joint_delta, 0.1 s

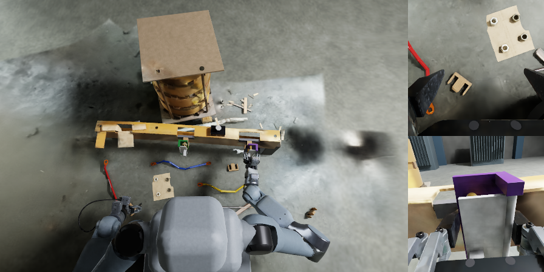R joints -79 35 -6 106 38 26 43, 462 -331 317, 98 -12 -13, -12 -99 -1, 54. L joints 144 -54 -62 -130 -40 31 5, 154 378 234, 43 -7 -90, -15 -99 0, 101. Camera 57 -22 1546, 36 -2 -93, -2 -100 1

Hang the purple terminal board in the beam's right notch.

R500500502501505494498519
